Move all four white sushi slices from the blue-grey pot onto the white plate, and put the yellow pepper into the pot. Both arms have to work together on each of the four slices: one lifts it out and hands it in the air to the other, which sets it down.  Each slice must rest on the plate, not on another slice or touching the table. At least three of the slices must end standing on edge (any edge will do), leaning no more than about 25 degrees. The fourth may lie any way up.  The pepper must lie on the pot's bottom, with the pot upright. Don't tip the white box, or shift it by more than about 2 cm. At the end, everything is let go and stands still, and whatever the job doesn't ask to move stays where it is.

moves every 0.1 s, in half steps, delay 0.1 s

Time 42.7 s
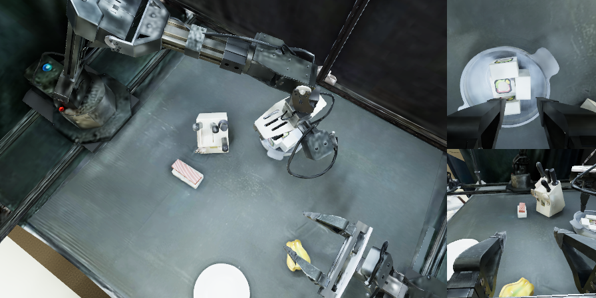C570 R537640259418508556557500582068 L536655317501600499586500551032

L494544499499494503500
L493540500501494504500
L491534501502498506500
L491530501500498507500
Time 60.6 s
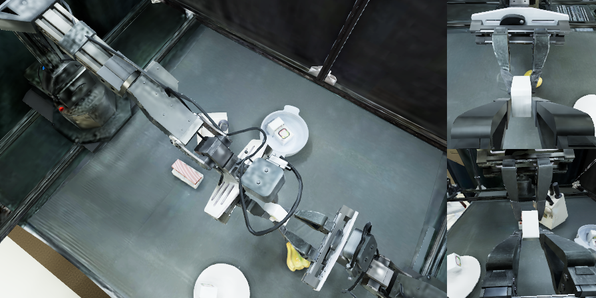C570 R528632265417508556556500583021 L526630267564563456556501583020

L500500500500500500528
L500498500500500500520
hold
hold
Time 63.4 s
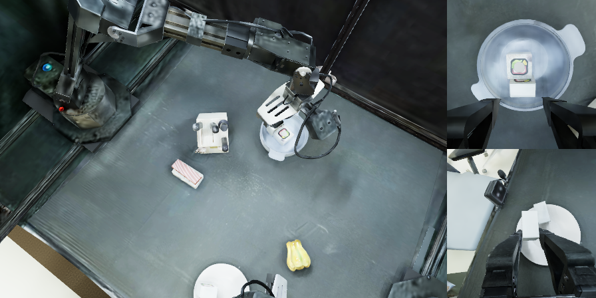C570 R502656222418557509526524594021 L537655326501600499580499560047

R497496499 L494512499
L492512498
L493510500
L492512498
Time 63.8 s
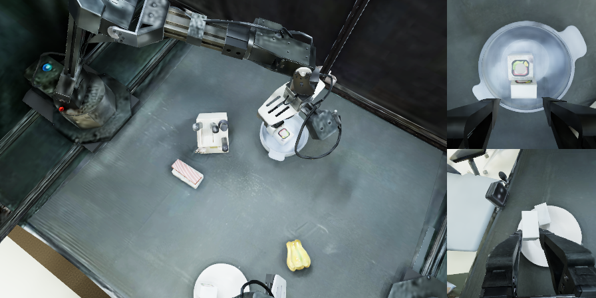C570 R502656222418556509526524593021 L538655326502600499580499560047

L492510498
L493508500
L494506499
L497504499
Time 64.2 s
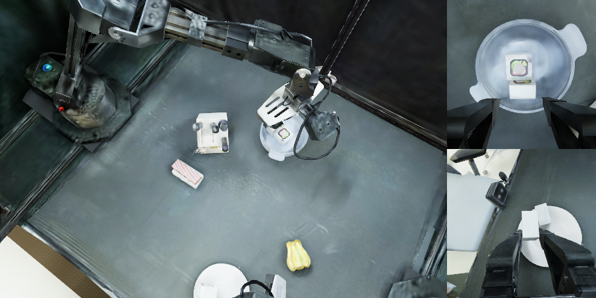C570 R502656222418556508526524593021 L537656326501600499580500560047

hold
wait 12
R496514501 L500508500
R493528500498502497490 L500516500
R491538501497502495490 L499520496
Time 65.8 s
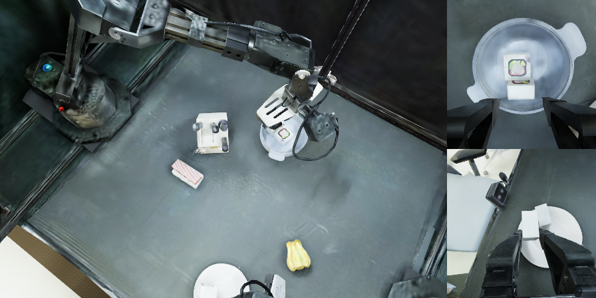C570 R501656222417556509526524593021 L537657325500600499580500560047

R490542499496502493490 L501522497
R494530499 L501514497
R497514499 L502508499
R499504498
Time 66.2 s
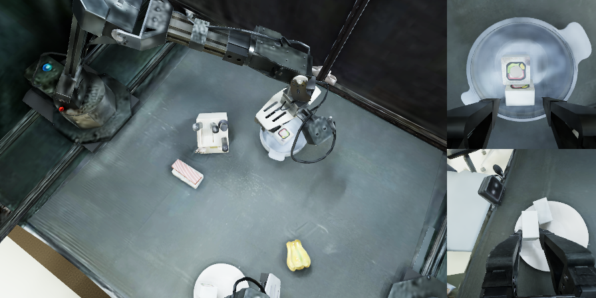C570 R500662222419558508528526593021 L537660325500600499580500560047

R500506500
R499504498
R500504500
R497510499 L502512499
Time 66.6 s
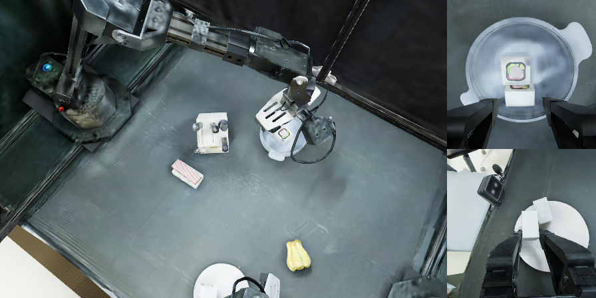C570 R500662222419558508528526592021 L537661325500600499580500559047

R493516500 L503522501
R493518500 L500526500
R494514502 L497524499
R496510501 L497516499
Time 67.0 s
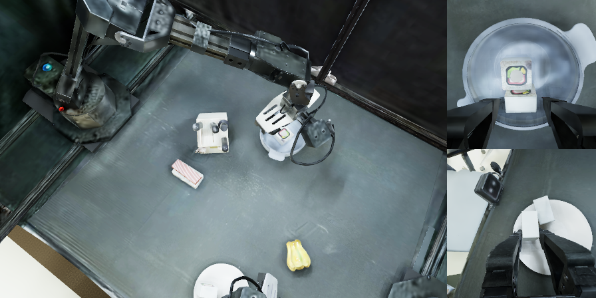C570 R499664222419558508528526592021 L537664325501600499580500559047

R498504501 L498508501
R500502500500500500514 L500504500501500502478
R500502500500500500508 L498502501499500503478
R502504499500500500505 L500500500498500501487
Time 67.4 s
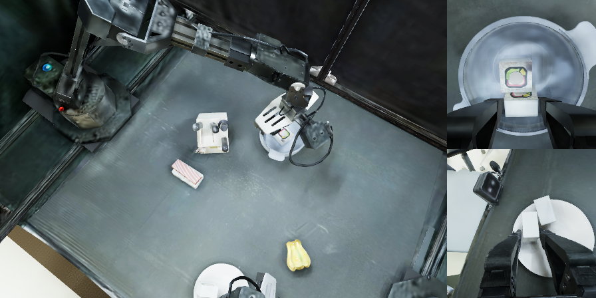C570 R499665222419558508528526592026 L537665325500600499580500559037

L500500500500498500489
R514492500 L500500500500500500489
R527484497 L500500500500500500489
R544466495 L508478497499500496490
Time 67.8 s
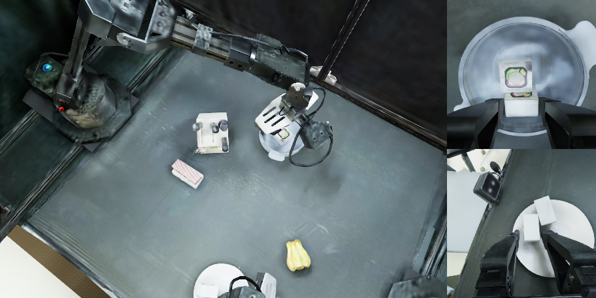C570 R499664222419558509528526592029 L537665325500600499580500559036

R555456497 L515454497500500493490
R557458510503502505500 L516426499497500492490
R553464522507504510500 L513406498498500494490
R553474544512510514513 L508388490498506489490
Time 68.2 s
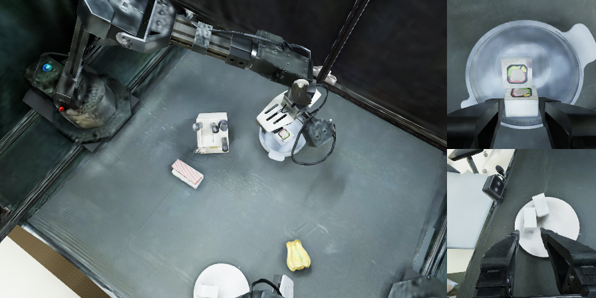C570 R507657222418556509528526593029 L537661325499600499580501559036

R552474561517512518513 L505382478498512482490
R552472569518516520508 L496370443496534469490
R556474571519518521500 L489360414495552456490
R556474571520518520500 L476368384495568446490
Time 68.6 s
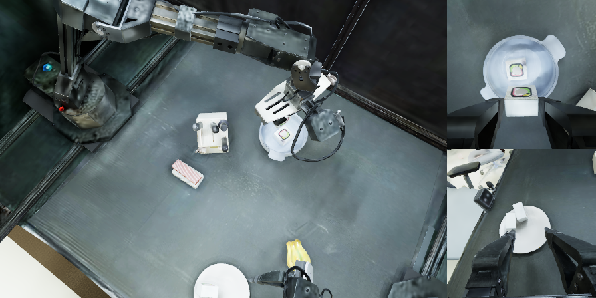C570 R515651232413545520532521593041 L537643319510599498587493549036

R558476570522518519500 L470382371496574440490
R558476570524520518500 L468414368497576437490
R557476568524522518500 L468440368498576435490
R558476567523524516500 L468476368496572433490
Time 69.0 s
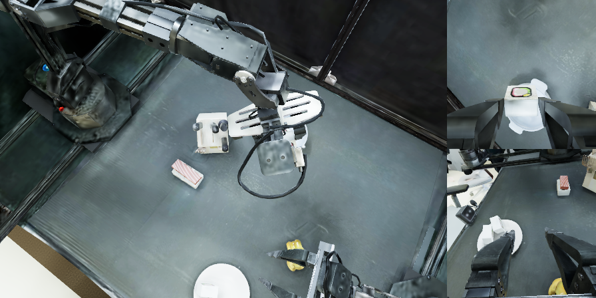C570 R523646244411529535540513591042 L533626296540590484592461506036

R560478569524524515500 L469502369498570432490
R556482566522524512500 L471526383498558439490
R550484561521522510500 L473534398497550445490
R526482550515516505500 L483524437496530462490
